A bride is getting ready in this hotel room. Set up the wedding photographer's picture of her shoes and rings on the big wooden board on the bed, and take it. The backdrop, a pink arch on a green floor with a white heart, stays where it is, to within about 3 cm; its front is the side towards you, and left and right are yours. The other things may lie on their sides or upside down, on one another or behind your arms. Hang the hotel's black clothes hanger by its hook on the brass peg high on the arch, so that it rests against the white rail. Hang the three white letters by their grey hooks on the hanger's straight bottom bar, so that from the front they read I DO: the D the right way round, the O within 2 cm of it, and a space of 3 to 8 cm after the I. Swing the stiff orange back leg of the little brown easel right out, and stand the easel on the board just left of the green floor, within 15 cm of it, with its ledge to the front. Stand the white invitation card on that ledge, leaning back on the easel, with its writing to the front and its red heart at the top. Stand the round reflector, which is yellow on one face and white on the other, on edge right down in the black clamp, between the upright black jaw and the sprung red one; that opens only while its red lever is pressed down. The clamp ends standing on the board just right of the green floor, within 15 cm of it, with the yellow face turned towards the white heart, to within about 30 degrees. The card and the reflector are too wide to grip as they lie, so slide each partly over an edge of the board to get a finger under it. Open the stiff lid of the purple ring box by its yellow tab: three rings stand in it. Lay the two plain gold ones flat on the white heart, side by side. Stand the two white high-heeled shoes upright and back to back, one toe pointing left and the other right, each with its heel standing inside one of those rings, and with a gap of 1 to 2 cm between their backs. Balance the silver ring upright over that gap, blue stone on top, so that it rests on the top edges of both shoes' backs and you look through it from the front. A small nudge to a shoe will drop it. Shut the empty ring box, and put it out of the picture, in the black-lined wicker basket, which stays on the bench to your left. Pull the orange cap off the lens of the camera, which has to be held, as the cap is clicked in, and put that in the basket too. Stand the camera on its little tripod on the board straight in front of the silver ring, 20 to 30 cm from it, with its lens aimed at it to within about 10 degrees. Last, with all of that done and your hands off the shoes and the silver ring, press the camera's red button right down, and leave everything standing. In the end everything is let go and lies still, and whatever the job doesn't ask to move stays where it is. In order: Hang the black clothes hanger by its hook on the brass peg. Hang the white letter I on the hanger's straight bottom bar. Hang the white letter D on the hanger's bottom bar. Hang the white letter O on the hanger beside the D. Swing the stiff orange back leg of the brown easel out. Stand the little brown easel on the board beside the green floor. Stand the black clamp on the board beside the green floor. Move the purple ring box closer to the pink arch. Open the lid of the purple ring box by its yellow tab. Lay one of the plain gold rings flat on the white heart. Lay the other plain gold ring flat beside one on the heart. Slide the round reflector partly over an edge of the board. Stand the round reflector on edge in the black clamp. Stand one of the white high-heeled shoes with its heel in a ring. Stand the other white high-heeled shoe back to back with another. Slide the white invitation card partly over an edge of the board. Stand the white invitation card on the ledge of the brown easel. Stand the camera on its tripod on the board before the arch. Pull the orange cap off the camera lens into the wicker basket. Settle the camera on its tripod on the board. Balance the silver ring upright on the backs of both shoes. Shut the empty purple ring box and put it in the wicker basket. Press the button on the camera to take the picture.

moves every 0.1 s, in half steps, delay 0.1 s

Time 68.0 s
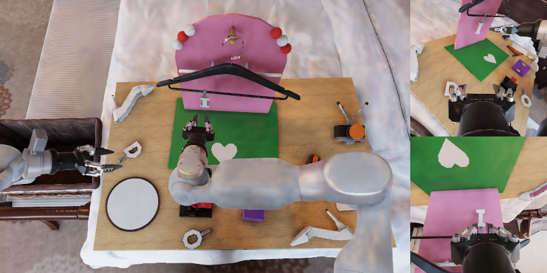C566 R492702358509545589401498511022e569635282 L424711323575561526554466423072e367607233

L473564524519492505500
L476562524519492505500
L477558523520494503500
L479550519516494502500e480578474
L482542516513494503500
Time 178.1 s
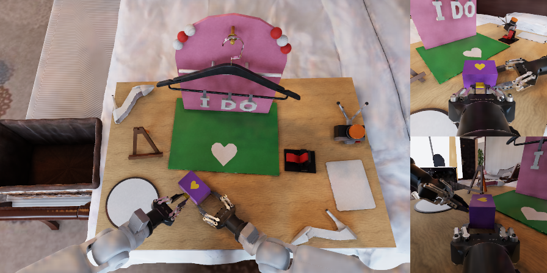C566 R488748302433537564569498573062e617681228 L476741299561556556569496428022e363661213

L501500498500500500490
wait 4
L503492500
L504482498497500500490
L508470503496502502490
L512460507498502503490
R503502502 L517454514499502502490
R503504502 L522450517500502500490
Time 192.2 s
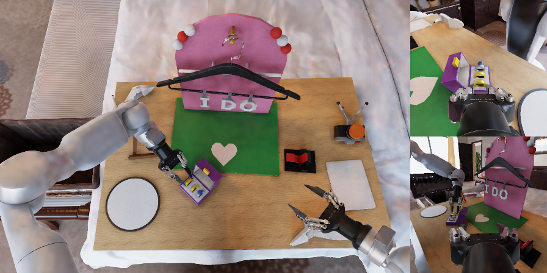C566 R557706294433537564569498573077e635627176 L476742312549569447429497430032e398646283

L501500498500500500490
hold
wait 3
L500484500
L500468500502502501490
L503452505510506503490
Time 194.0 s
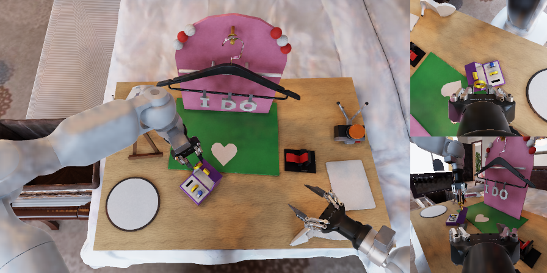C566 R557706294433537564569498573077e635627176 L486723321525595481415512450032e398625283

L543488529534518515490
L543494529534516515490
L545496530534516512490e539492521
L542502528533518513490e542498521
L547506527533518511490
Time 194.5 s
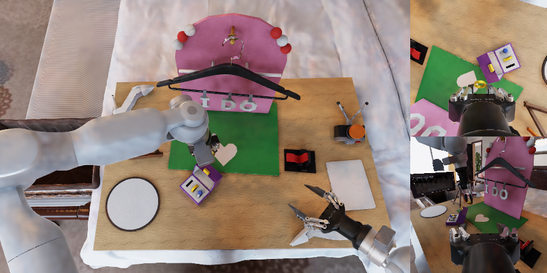C566 R557706294433537564569498573077e635627176 L496721330512599510407514467032e408620288

L547512527534518512490
L540520524533516513490
L538524520533516513490
L534528522533516513490
L530534516532518515490
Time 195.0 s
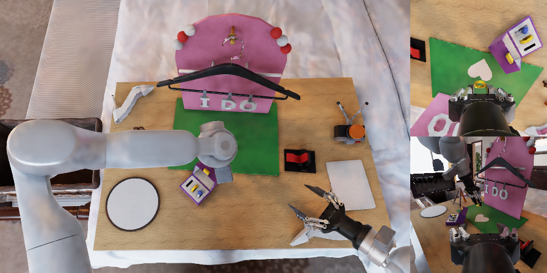C566 R557706294433537564569498573077e635627176 L507725339504592540402512484032e421620294

L524536514530516514490
L516526505518510509490e533522511
L510524503514508508490e524526509
L511520509516508505490
L509522505515508507490
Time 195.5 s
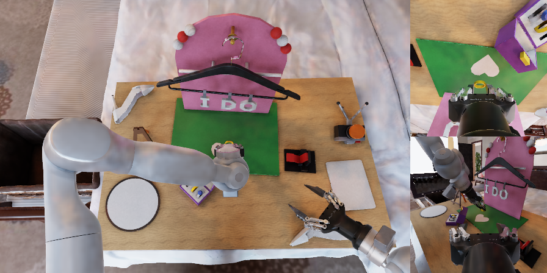C566 R557706294433537564569498573077e635627176 L512732342502581558400505497032e432624297

L505518504512506504490
L503510502508504503490e505522504
L500510503508502503490e500528503
L505510504508502503490
L506512505508504503490
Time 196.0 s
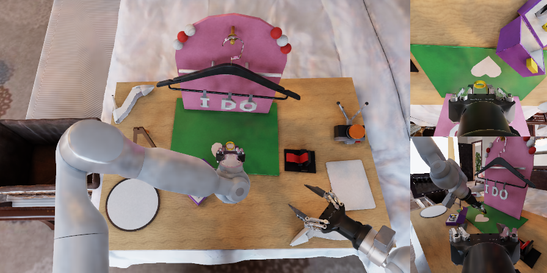C566 R557706294433537564569498573077e635627176 L513736343502576565400501501032e436629298

L505512507510504503490e504530501
L500510503508502503490e494534501
L500506500
L501496506
L501496506
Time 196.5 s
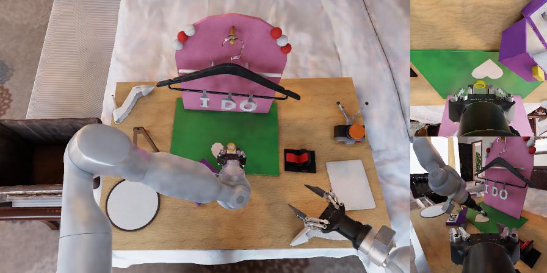C566 R557706294433537564569498573077e635627176 L514738343501573569400499503032e437634298

L502496504
L502496504
L500496503
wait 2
L499510502
L498522503
L497522500
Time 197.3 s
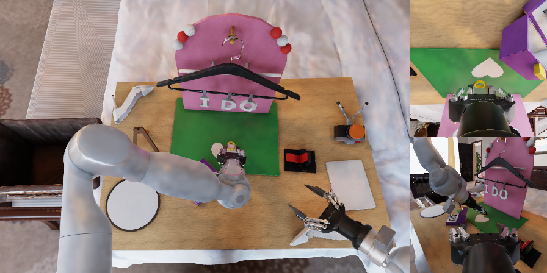C566 R557706294433537564569498573077e635627176 L514739344501572569400499503032e436635298

L497520498e482536496
L498520499e478542495
L494526495
L497516500
L499512502
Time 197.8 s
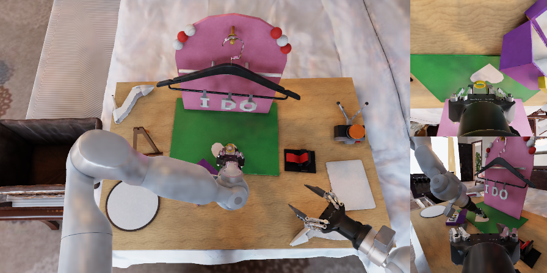C566 R557706294433537564569498573077e635627176 L513743344501572569400499503032e435642298

L500514500e488526496
L500514497e487528494
L498514496
L500510500
L500506500
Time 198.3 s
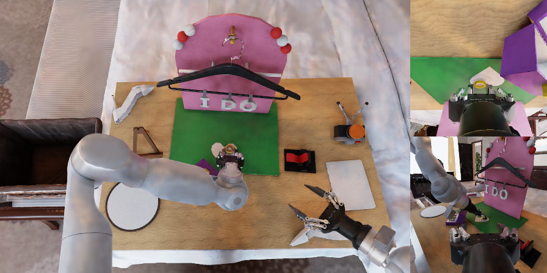C566 R557706294433537564569498573077e635627176 L513746344501572569400499503032e433646297

L502504497e494510498
L502504497e494508498
L498504496
hold
hold
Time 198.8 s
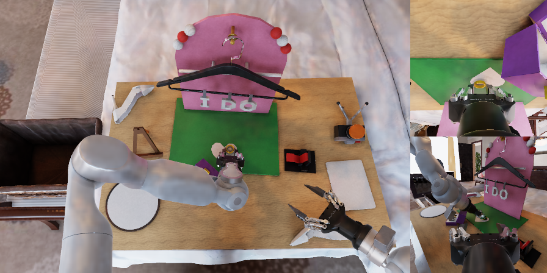C566 R557706294433537564569498573077e635627176 L513746344501572569400499503032e433647297

hold
L498502499500502500514
L498502499500502500508
L500502500500500500505
hold
hold
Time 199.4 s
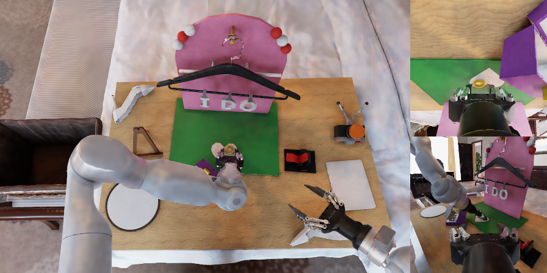C566 R557706294433537564569498573077e635627176 L513747344502572569400499504040e432647297

hold
L501492493
L500486484
L500472474
L498462468
L502460466
L501464467e486490499
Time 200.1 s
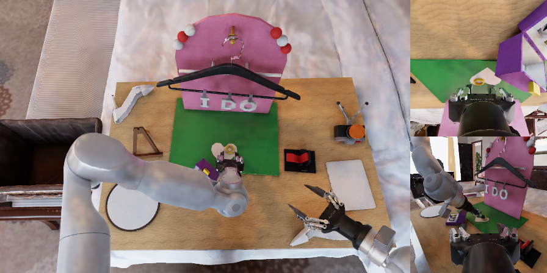C566 R557706294433537564569498573077e635627176 L512741339501572569400498503039e432645297

L499478482e487498497
L502492494
hold
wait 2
R478500503498500499500 L486478499
R453500504495502496500 L470456499
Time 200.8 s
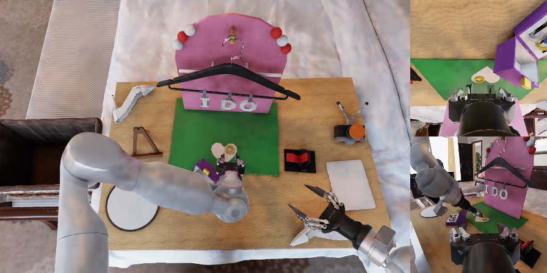C566 R556706294433538564569498572077e635628176 L512737335502572569400499504039e429643297

R429498502495500496467 L460440502
R422498502498498496467 L459438500
R430498501497496498476 L463446499
R433502501497498498493 L460448499
R432508505497500495500 L454446500e451444479
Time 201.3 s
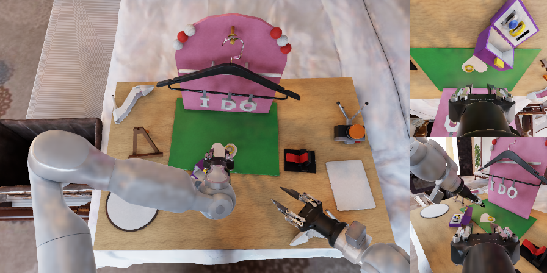C566 R542708295436543563570498572045e636633182 L502725335501572569400499503039e417634294

R424510499495498496500 L453442501e449442475
R423512500497498498500 L452446500
R423518503497498498500 L448452497
R427520498497496498500 L451458497
R430522498495498496500 L458464498
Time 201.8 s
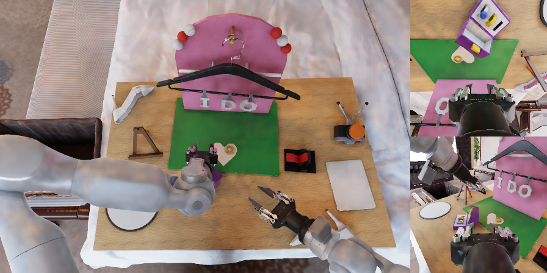C566 R525712297438548562570498571044e637644194 L489711336501572569400499503039e404624287

R430528498495498496500 L464470497
R430526495496498499500e483568550 L468476498e467474471
R434532499494498498500e477572548 L483488499e484476482
R435536502494500498500 L493496499
R438532501495500496500
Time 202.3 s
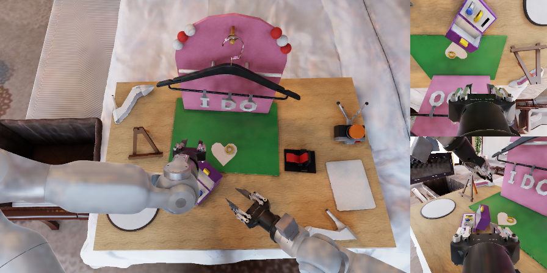C566 R510720298440553560570498571044e633659208 L482705336501572569400499503039e396619281

R443532498
R450532499497498498500
R460532499495498496500
R466524501 Le504484498
R480514499 Le506482499
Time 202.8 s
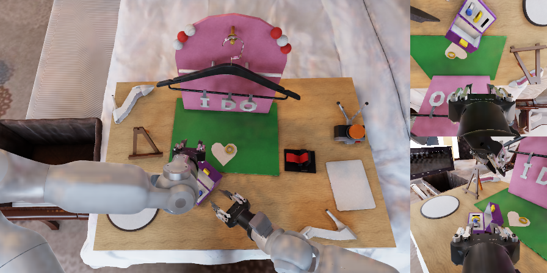C566 R498727299442557558570498572044e626671219 L482706335502572569400499503039e396618280

R484514498497500498500
R486514499
R483512499
R488514498
R488512498
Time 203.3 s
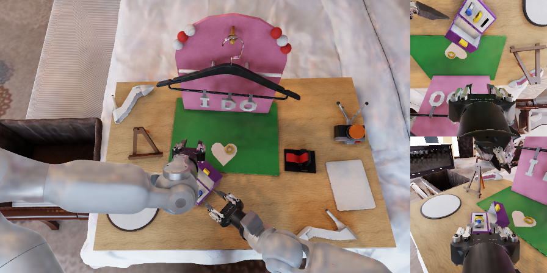C566 R494730299442558558570498572044e623675223 L482706335502572569400499503039e396617280

R488512498498500499500
R488512498
R491510498 Le506486499
R497506498 Le506486499
hold
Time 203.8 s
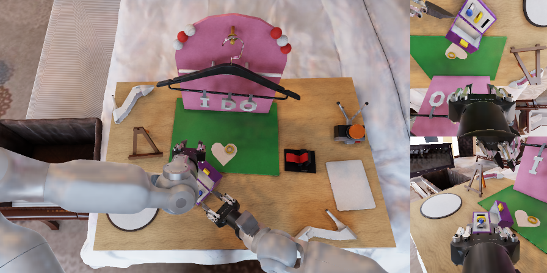C566 R491732299443558557570498572044e621677225 L482706335502572569400499503039e397615281

hold
hold
R488518511500500497500
R477532523
R481522518
R485520516
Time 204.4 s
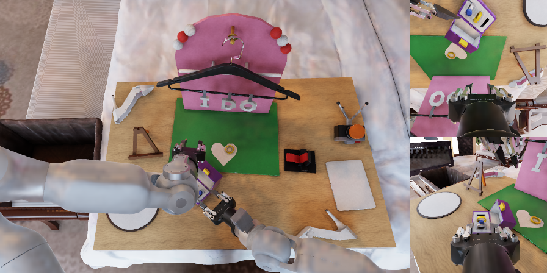C566 R489736301443559557570497572044e618680227 L482706335502572569400499503039e397615281

R481522518498500499500
R481522518
R485518516
R490512513e490498523
R490508510e491494521
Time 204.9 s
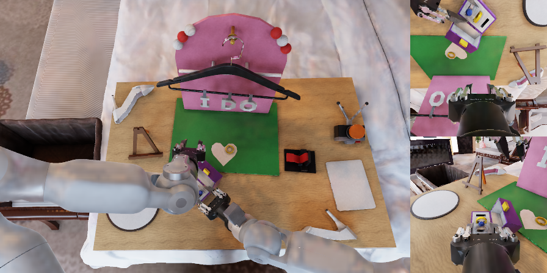C566 R485741305444560557570498572044e614683231 L482706335502572569400499503039e397615281

R491506511
R490508510
R490508510
R490506510
R492504507
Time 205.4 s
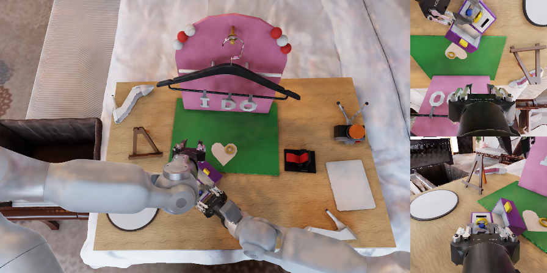C566 R483743307444560557570498572044e612684234 L482706335502572569400499503039e397615281

R496500505500500500476
R499500502500500500476
R499498502500500500483
R500500500500500500489
R500500500500500500489
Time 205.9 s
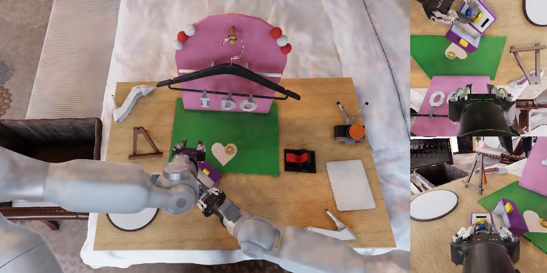C566 R482743308444560557570497572032e611684235 L482706335502572569400499503039e396615280

R500498500500500500489
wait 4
R500484500 L480484499
R503470500501498498490 L459466500
R511462499504494495490 L443458501498500499500
R518464496505492494490 L439458500
R517468495505492494490 L440462501499498502500
R523472493507488491490 L440468501
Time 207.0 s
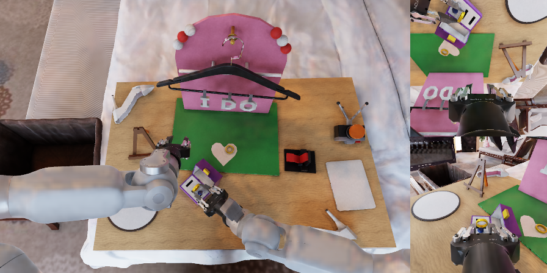C566 R484737307444561555566494574032e614679236 L471698335502573568400499504039e384613268

R530474488510484485490e531440509 L436472500498498499500
R534480489510484485490e530436511 L436476500e442534431
R538476487512478482490 L438478501500498500500e450538435
R550476486514476476490 L439482503499498502500
R552474490514474476490 L465488503
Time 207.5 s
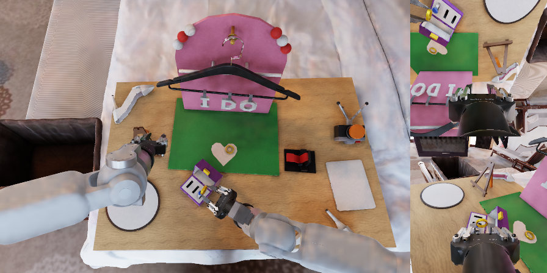C566 R492731303444565551551478583032e621666237 L455692335501574567400498504039e372618253

R547474492514474476490 L488492503
R550478499516474474490e524422496 L496498502
R544480499516472477490e520422498
R543480506517474475490
R542482508516474474490
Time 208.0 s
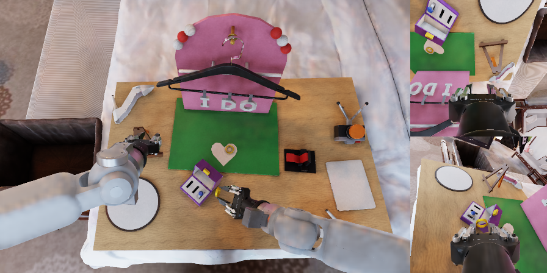C566 R503726300446570546522459588032e627649235 L452691335500575567400498503039e369620249

R538484510514474476490
R537484514516474477490
R535488517517474475490
R535490520516474474490
R529494521514474476490
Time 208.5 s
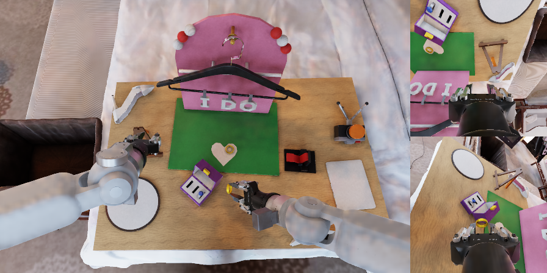C566 R512724302452576544489445583031e629637235 L452691335500574567400498503039e369620249

R526494526514474476490
R523496526514474476490
R520496529517472475490
R518500529516472474490
R516502531514474476490
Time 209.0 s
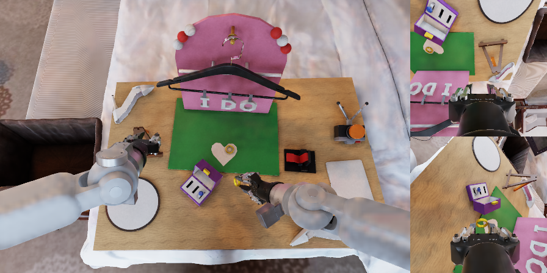C566 R518723308458580543457441568031e626629238 L452691335500574567400498503039e369620249

R511504534514474476490
R508508535514474476490
R504508537514472476490
R504510537514472473490
R502512540516474474490
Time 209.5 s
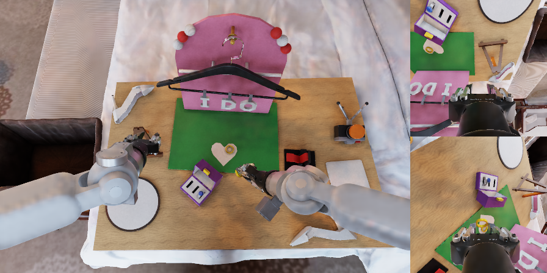C566 R520725316465583544429446546031e620623247 L452691335500574567400498503039e369620249

R497512539514474476490
R495516539513472474490
R490516541516472474490
R486520543516474474490
R485522542513474474490
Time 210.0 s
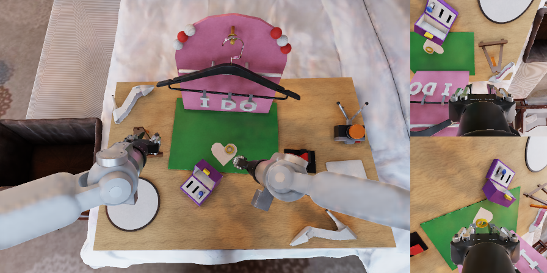C566 R519728326473583548410460519031e610618257 L452691335500574567400498503039e369620249

R481522543513472474490e451504543
R480524545516472474490e449508541
R470528540514474476490
R470530538511474476490
R480520525507484485490
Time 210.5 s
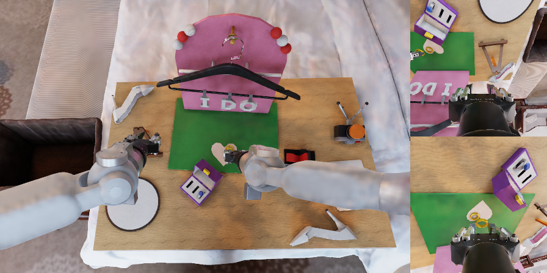C566 R513734337479582553402481491031e597617268 L452691335500574567400498503039e369620249

R484518520507488488490
R484518520507486488490
R484518518506488489490
R486514517506490489490
R493510509503494492490
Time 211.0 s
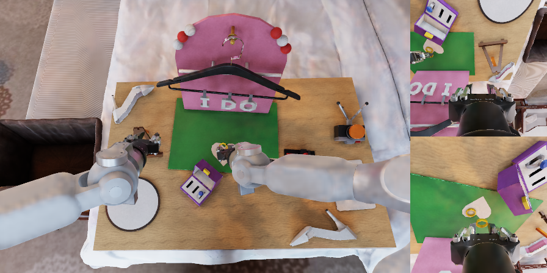C566 R509737343481581556403492478031e588618273 L452691335500574567400498503039e369620249

R495508506502496494490e499522504
R495510509502496494490e502526504
R491510508502496497490
R491508511504494495490
R491510511502494494490
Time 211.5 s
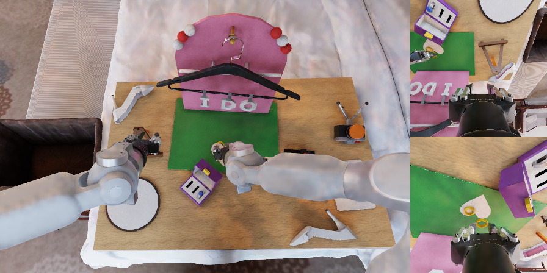C566 R506739345482580557404498473031e586621275 L452691335500574567400498503039e369620249

R495510506501496496490
R498504503e506516499
Re510516497
hold
R504502501
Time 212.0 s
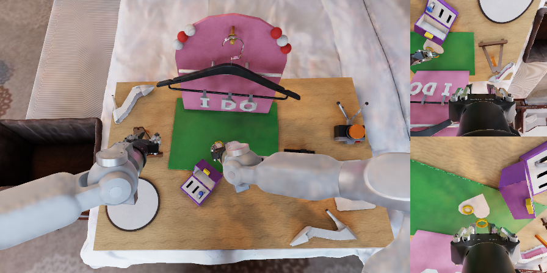C566 R505740346482580557404500471031e584623276 L452691335500574567400498503039e369620249

R503502502
R503500502
hold
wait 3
R501512498
R501524498
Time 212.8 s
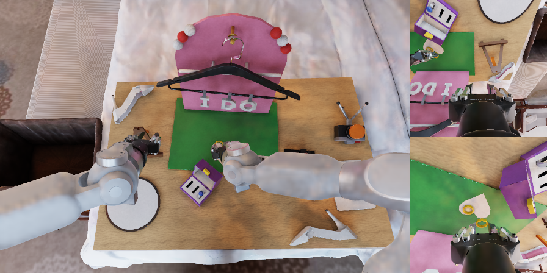C566 R505740346483580558404500471031e585624276 L452691335500574567400498503039e369620249

R501522496
R498520496
R497518498501500498490e506530499
R498520496e508534499
R497516495
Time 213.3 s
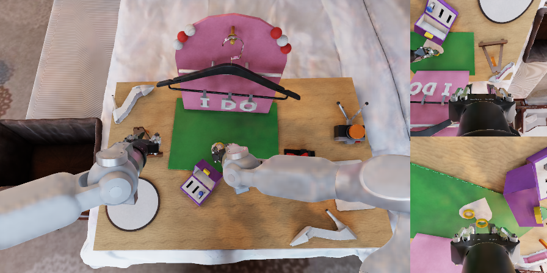C566 R506745346483580558404501471031e585628276 L452691335500574567400498503039e369620249

R500512500
R502512501
R498510499
R497510498e507522498
R496510499e508524496
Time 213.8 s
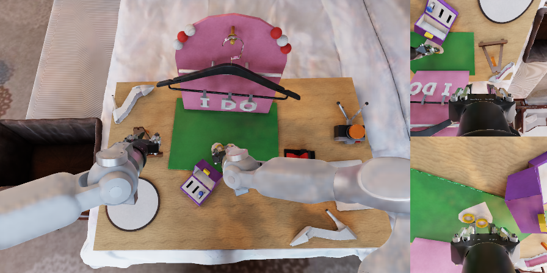C566 R506748346484580558404501471031e585632276 L452691335500574567400498503039e369620249

R500510497
R500504500
hold
hold
hold
R500500500500500500514
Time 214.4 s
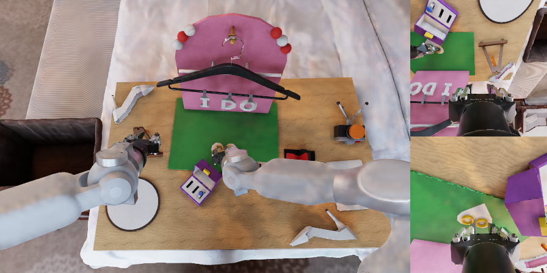C566 R506749345483580558404501471031e586634276 L452691335500574567400498503039e369620249

R500500500500500500508
R500500500500500500505
hold
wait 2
R502492494
R503482490
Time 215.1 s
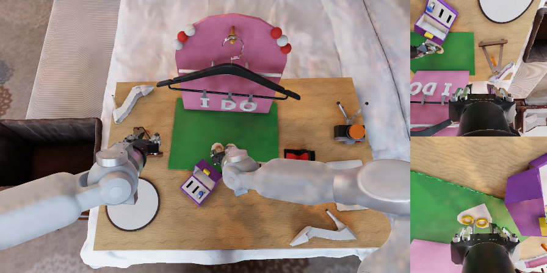C566 R506749345483580558404501471039e587634276 L452691335500574567400498503039e369620249

R506468479
R507458472
R507456472
R506458474e529486482
R504474485e522496489
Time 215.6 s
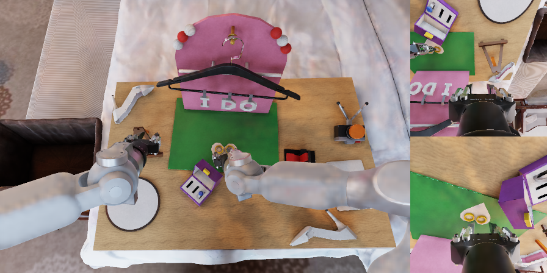C566 R508741340484580558404501471039e590630274 L452691335500574567400498503039e369620249

R499492494
hold
hold
L494510495492502501500
L487522490484504500500
L479532488476502501536
